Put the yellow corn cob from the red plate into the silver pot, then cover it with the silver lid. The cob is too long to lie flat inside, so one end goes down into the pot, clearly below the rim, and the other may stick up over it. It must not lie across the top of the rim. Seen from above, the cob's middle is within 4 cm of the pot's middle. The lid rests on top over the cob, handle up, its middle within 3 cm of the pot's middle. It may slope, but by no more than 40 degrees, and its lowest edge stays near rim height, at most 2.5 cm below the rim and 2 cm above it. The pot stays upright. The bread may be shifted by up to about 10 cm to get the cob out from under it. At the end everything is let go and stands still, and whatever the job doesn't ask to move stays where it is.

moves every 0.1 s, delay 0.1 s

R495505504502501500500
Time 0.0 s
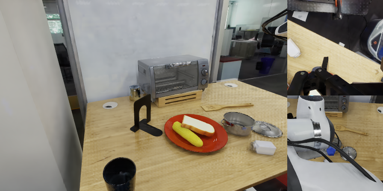C524 R591545330486596475434472431088e685458263

R490510508504502500500
R480519515508505499493
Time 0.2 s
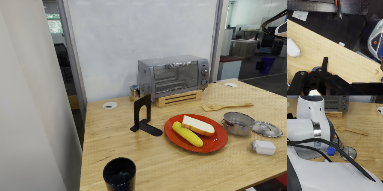C524 R590545331485596476434472430088e685458264

R472527520511507499493
R461537527515509499487
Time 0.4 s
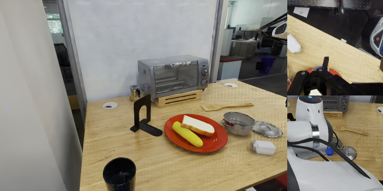C524 R587548334484597482432476431081e683456265

R454545532517511499493
R448552536519512499486
